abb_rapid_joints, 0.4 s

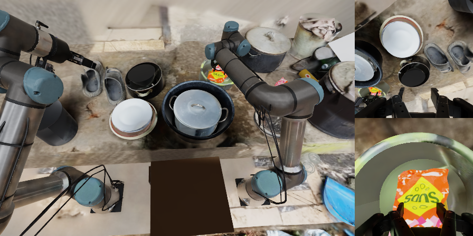R joints -72 -122 -64 -85 90 46, 716 -302 81, 0 0 -100, 46 89 0, 66. L joints 65 -116 86 -95 -93 4, 400 343 440, 50 -29 -82, 50 87 0, 55. Camera -168 17 906, 54 -2 -84, -4 -100 0
T_ROB_R: MoveAbsJ [-71.8,-121.6,-63.6,-85.2,89.8,45.8], vmax, fine, tool0;
T_ROB_R: g_MoveTo 65.7;
T_ROB_L: MoveAbsJ [64.8,-115.9,85.6,-94.7,-92.8,3.5], vmax, fine, tool0;
T_ROB_L: g_MoveTo 54.9;

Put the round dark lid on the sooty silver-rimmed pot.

T_ROB_R: MoveAbsJ [-71.7,-120.3,-60.6,-89.1,89.5,45.4], vmax, fine, tool0;
T_ROB_R: g_MoveTo 66.2;
T_ROB_L: g_MoveTo 54.5;
